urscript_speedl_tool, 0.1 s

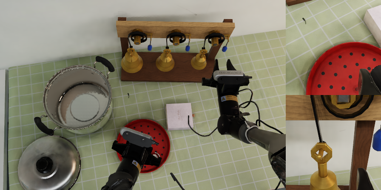R 261 827 406, 1 18 98, 100 -2 -1, 32. L -1 854 159, 24 72 65, 94 1 -35, 26. Camera 987, 0 94 34, 100 0 0

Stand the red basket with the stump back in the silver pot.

speedl(in_tool([0.000, 0.000, 0.000, 0.00, 0.00, 0.00]), a=5) # right
rq_move(172) # right
speedl(in_tool([0.057, 0.007, -0.059, 0.00, 0.03, 0.01]), a=5) # left
rq_move(255) # left
